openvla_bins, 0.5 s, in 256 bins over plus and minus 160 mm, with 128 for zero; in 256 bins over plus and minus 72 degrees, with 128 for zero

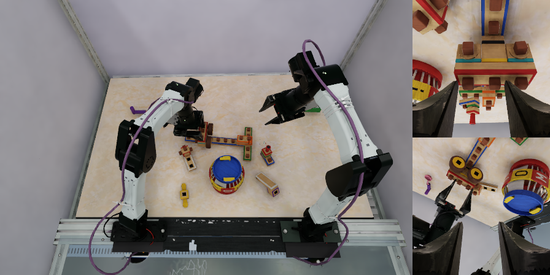R 202 -72 830, -28 28 92, 35 92 -17, 44. L -25 -20 1009, 11 51 86, 12 -86 49, 57. Camera 959, -4 -50 -87

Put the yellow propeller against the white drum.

128 128 128 128 128 128 119 116 125 108 125 130 133 156
